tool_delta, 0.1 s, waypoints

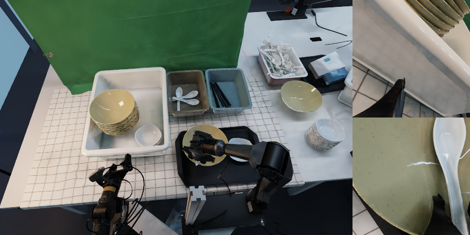R 89 908 355, 9 99 15, 91 -2 -41, 34. L -257 852 316, 5 31 95, 73 -66 17, 100. Camera 990, -1 84 54, 100 2 0

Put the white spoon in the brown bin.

R502500512500500500499 L500500500
